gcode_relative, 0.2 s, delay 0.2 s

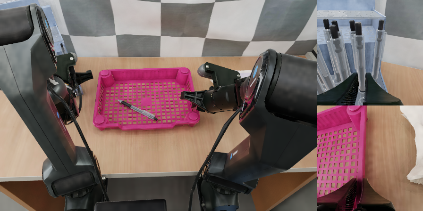R 239 -132 43, 50 34 -80, 4 -93 -37, 7. L 338 268 84, 91 30 -30, 32 -95 2, 9. Camera -192 1 581, 62 -3 -78, -2 -100 2

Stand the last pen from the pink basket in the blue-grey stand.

T1 G91 G1 X0.0 Y-0.8 Z0.0 A0.0 B0.0 C0.0 S1.1
T2 G91 G1 X-8.0 Y-4.1 Z2.9 A-0.1 B0.1 C-0.1 S23.8
